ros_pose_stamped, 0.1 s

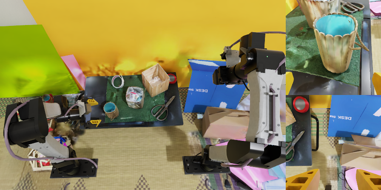R 268 -351 492, 47 -2 -88, 0 -100 2, 43. L 262 221 249, 29 -90 -34, -96 -25 -16, 94. Camera -153 -20 1021, 56 0 -83, -2 -100 -1
right_pose: {position: {x: 0.2677, y: -0.3507, z: 0.4918}, orientation: {x: 0.971, y: 0.003, z: 0.241, w: 0.010}}
right_gripper: {position: 0.0426}
left_pose: {position: {x: 0.2618, y: 0.2213, z: 0.2491}, orientation: {x: 0.620, y: -0.534, z: 0.492, w: 0.298}}
left_gripper: {position: 0.0936}

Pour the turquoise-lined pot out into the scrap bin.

right_pose: {position: {x: 0.2674, y: -0.3504, z: 0.4916}, orientation: {x: 0.971, y: 0.004, z: 0.240, w: 0.010}}
right_gripper: {position: 0.0433}
left_pose: {position: {x: 0.2603, y: 0.2118, z: 0.2523}, orientation: {x: 0.616, y: -0.516, z: 0.500, w: 0.323}}
